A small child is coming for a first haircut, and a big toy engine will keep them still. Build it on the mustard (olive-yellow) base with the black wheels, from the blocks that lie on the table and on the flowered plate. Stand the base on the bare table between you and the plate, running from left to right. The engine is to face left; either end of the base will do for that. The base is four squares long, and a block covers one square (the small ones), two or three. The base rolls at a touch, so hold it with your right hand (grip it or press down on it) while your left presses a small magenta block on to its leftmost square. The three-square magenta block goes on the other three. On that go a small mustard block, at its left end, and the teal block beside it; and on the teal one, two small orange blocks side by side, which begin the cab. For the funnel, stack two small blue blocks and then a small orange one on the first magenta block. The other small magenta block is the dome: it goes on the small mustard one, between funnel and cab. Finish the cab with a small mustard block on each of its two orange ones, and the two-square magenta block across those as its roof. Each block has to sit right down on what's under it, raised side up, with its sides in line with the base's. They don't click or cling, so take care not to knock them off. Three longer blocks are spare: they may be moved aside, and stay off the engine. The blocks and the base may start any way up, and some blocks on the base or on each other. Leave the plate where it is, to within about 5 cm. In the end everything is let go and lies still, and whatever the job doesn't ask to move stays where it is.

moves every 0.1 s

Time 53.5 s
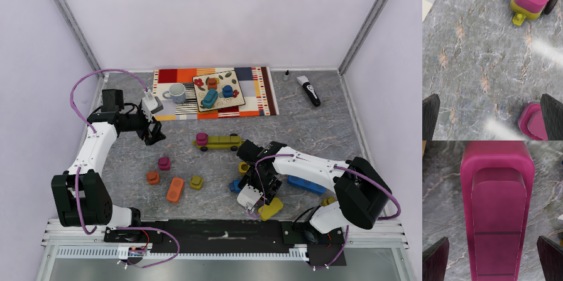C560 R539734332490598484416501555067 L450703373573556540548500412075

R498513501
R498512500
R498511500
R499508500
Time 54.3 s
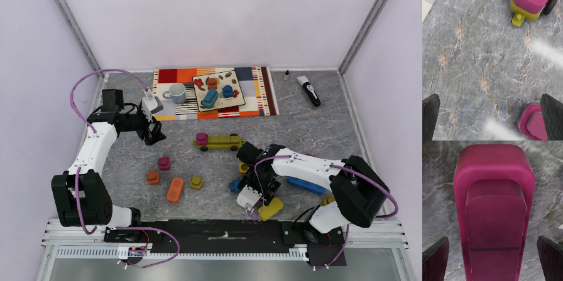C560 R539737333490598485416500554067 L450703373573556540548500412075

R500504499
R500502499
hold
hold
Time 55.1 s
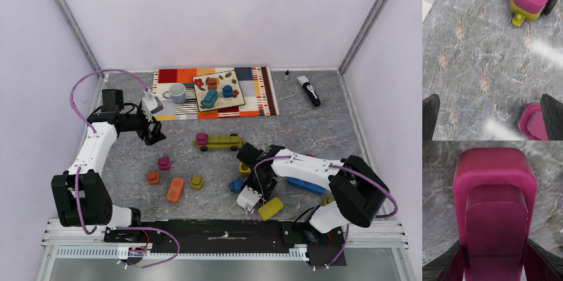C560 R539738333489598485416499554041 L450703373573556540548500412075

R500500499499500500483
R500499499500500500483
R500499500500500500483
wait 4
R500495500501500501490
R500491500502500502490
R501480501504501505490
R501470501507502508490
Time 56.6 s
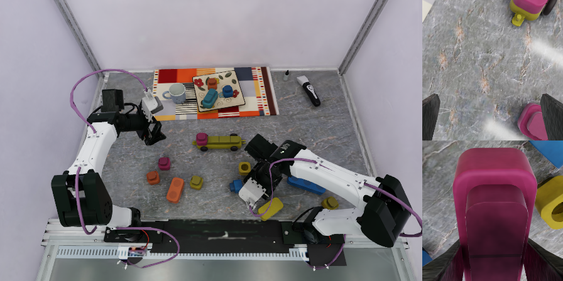C560 R538721334477597495423485562041 L450703373573556540548500412075

R480451551492550497490
R475468557489550494490
R472485561490546494490
R470491565493542496490
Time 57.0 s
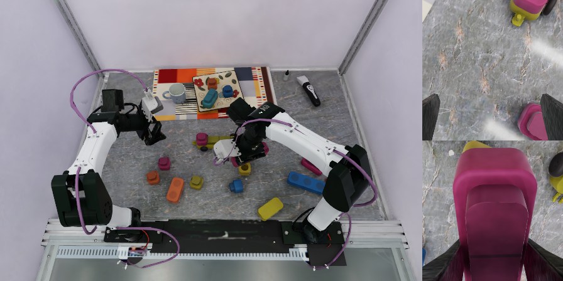C560 R526709355477597497462494592041 L450703373573556540548500412075

R469502570497538497490
R469509573499534498490
R473520566501528499490
R478526558502523499490
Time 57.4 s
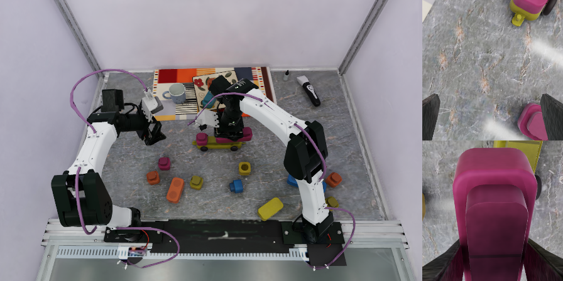C560 R514714375477597499491499600041 L450703373573556540548500412075

R487527536502516499490
R488523525504510499490
R493516515505506499490
R495511513506504500490
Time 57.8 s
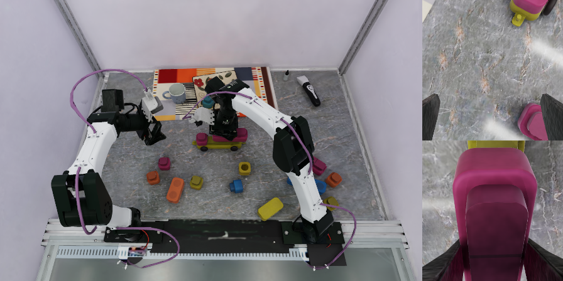C560 R511722380478598498500502600041 L450703373573556540548500412075

R497509512506503500490
R498509510505503499490
R498505510505502499490
R498502510505502499490
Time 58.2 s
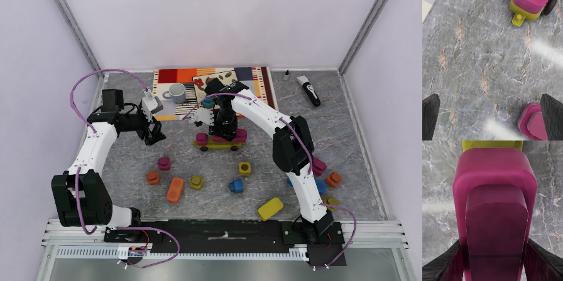C560 R511724380478598498501502600041 L450703373573556540548500412075

R499502510505502499490
R499502509505502499490
R499502509505501499490
R499502508504501499490
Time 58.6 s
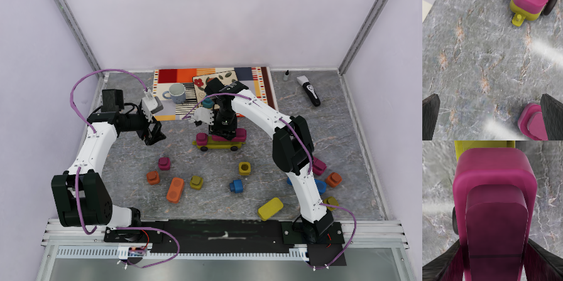C560 R511724382478598501502500600041 L450703373573556540548500412075

R500502505503501499490
R500501503
hold
hold
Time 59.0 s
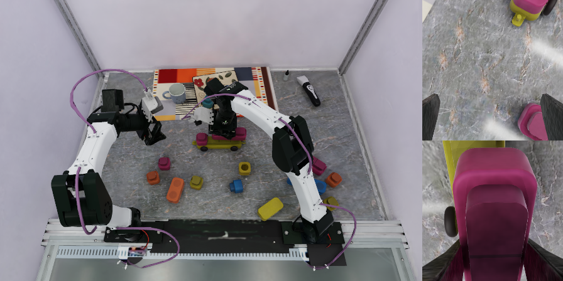C560 R511725383479598503503497600041 L450703373573556540548500412075

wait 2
R497502498499499500490
R495503496
R493504495499498499490
R491504495499497499490
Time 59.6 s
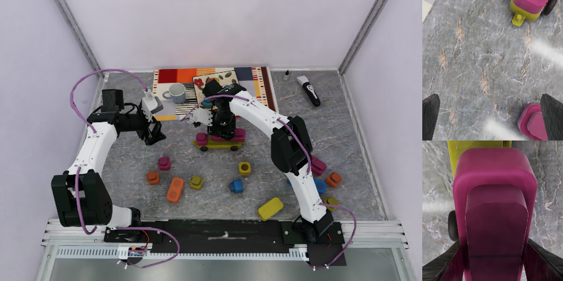C560 R509726382480598502502498600041 L450703373573556540548500412075

R493502497
R493500498
R493497499500498501490
R495494501
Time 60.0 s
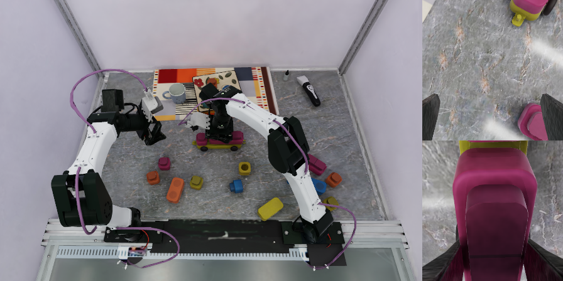C560 R508728380481598500500500600041 L450703373573556540548500412075

R495494502
R497494502
R498494502
R498494501
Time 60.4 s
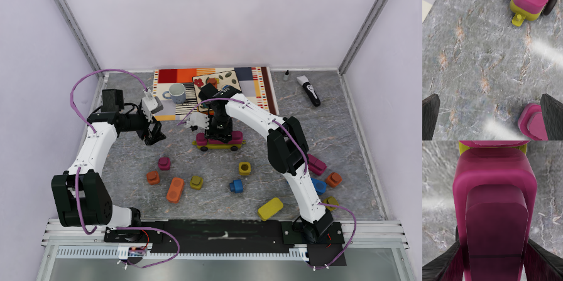C560 R507728380481598501500499600042 L450703373573556540548500412075

R498494501
R499495501
R500497500
hold
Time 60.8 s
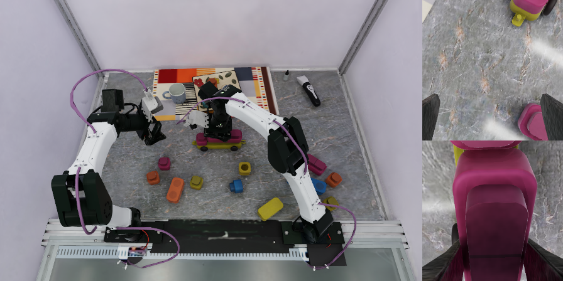C560 R506727381480598502500498600042 L450703373573556540548500412075

hold
hold
hold
hold
hold
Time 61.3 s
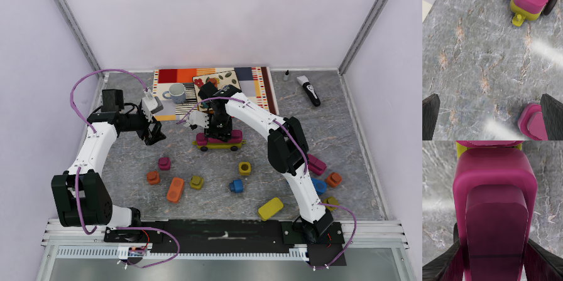C560 R507727381480598501499498600041 L450703373573556540548500412075

R500501500
R500503499499500499490
R500505500
R500507500
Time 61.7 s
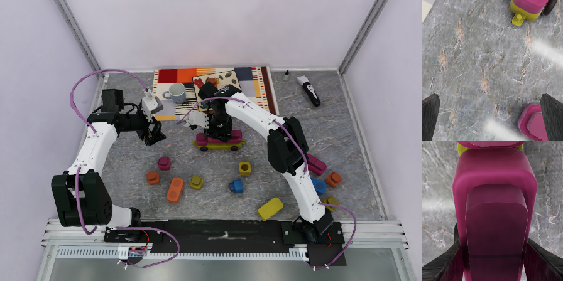C560 R507727381480598501499499600041 L450703373573556540548500412075

R500509500
R500510500499500499490
R500511500
R501514499498500498490
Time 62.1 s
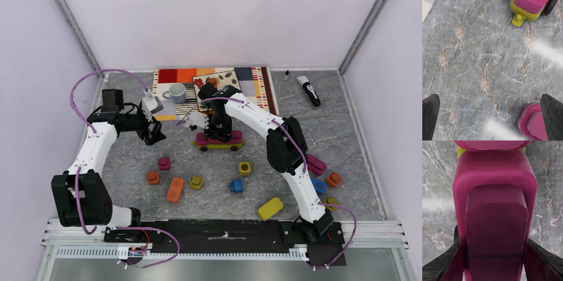C560 R507728381481598500499500600042 L450703373573556540548500412075

R501514499498500498490
R501513499
R500510500
R500507500
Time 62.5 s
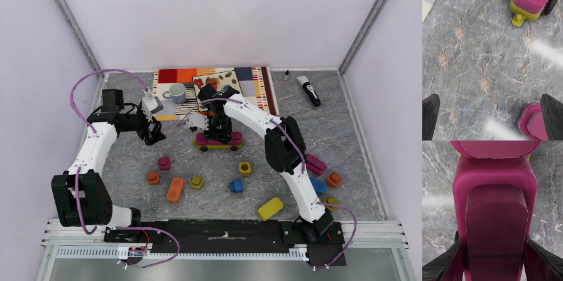C560 R507730380482598499499501600042 L450703373573556540548500412075

R500506500
R500506500
R500506500
R500506500
R500506500
R500506500
R501504500
R500502500
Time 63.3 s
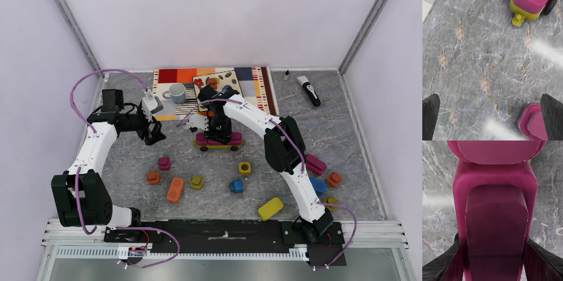C560 R507731380482598499499501600041 L450703373573556540548500412075

hold
hold
R501501500500500499533 L502497503
R501501500500500499533 L504493506499499501500
R501501499500500499529 L508490522496496503500
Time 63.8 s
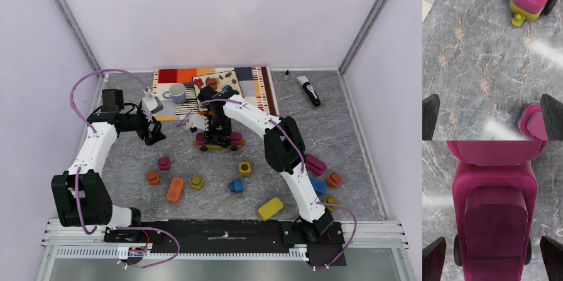C560 R507732380482598498499501600073 L450702373573556540548500412075

L510486537494492506500
R500493500501500500500 L519489557492486508500
R500486501502500501500 L523497566489480510500
R500476501504500503500 L528506572489473510500
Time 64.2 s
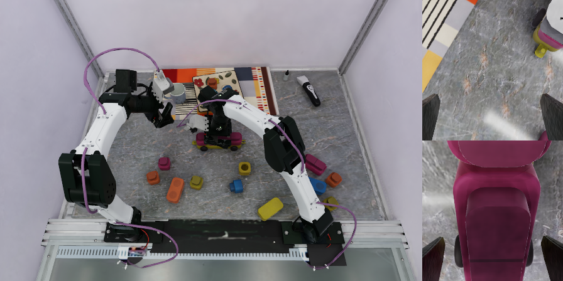C560 R507732380482598498499502600074 L458698389567562542554499416075

R499465501506500505500 L530509578491468509500
R501447503508503510500 L535513577495464507500
R504430505510506516500 L538513577499463505500
R516410508511514527500 L543515570502465502500
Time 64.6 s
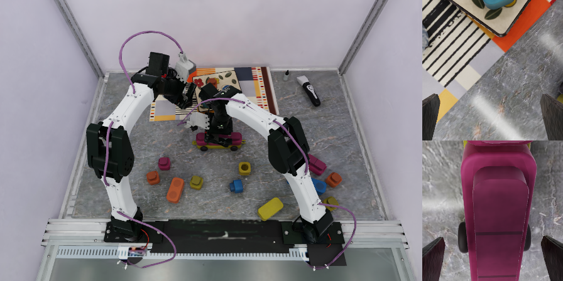C560 R507725380478597501500499600074 L473704410550570551573498431075

R525400509511521538500 L547515566505467500500
R542402508510527545500 L543516554506472498500
R548407506510529548500 L539515545507477497500
R546423498510524545500 L529513534507483497500
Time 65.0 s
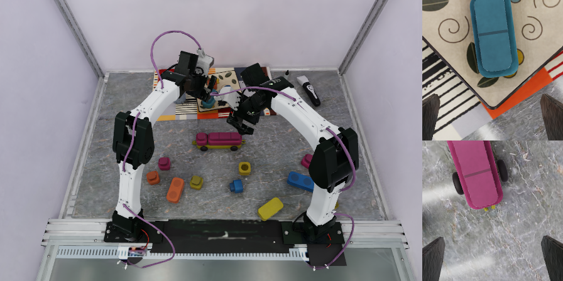C560 R525702381449584520529496596074 L488713422539570560585498447075

R541436493510520540500 L521509529507486498500
R532451490510513532500 L513504524507489498500
R526460490510510525500 L510501520507492498500
R517467493509506519500 L507499516506493499500
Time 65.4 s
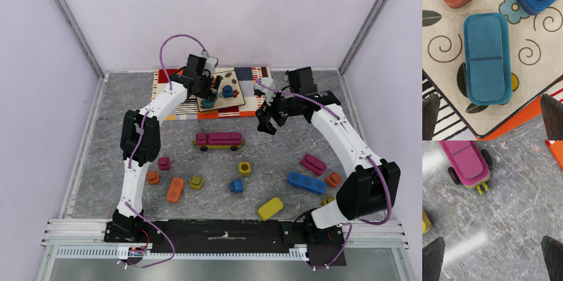C560 R538692378435568534547500588074 L492717426536569563588498452075

R513472495508504514500 L505499514506495499500
R507476498507502510500 L505500512504495500500
R504479500506501508500 L505500510504496500500
R500482500505500506500 L504501509503496500500
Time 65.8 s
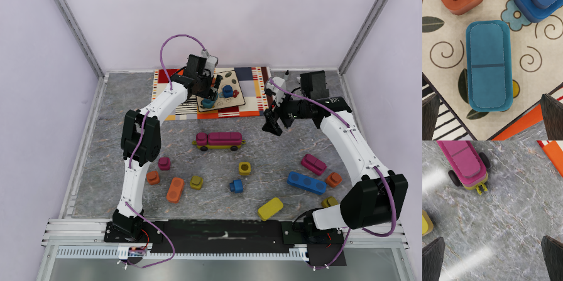C560 R541689376431561539550501587074 L492717427536567565588498453075

R499482500505499505500 L504499509503496500500
R498483500505500505500 L504498509504496500500
R498483500505500504500 L504498508503497500500
R498483500505500504500 L503496507503498500500
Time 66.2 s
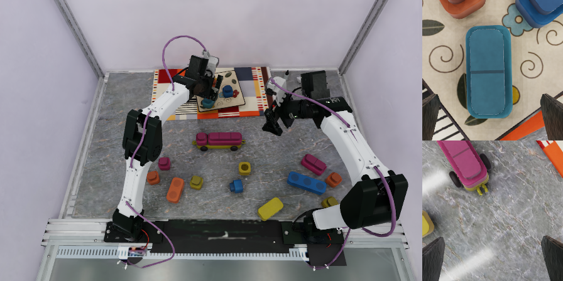C560 R541689376430560539550502587074 L493718428534566567589499455075

R499483500505500504500 L501495505
R499485500505500504500 L499495503
R499489501504500503500 L498498501
R499495501
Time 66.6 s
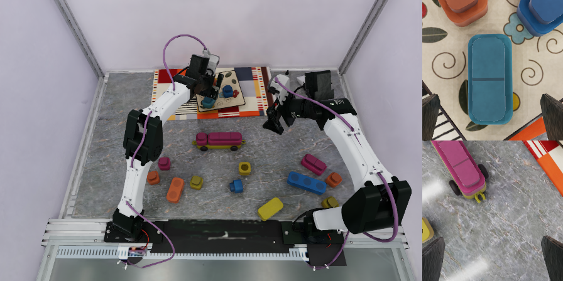C560 R541684376428556542550499587074 L494717430533565568590500456075

hold
R500503500
R500504500
R500504500
R500503500
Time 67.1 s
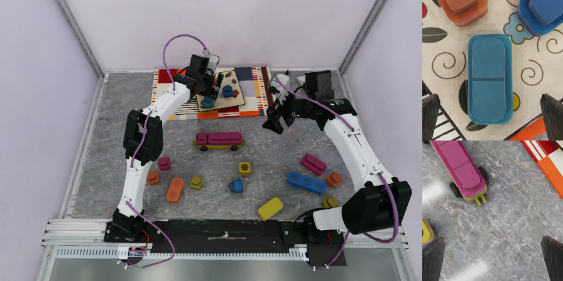C560 R541684376428555542550499587074 L494717430533565568590500456075

R500503501
R501502501
R501502501
R501502501
hold
L498504501498499499493
L496508504496499499493
L498519506492498497495
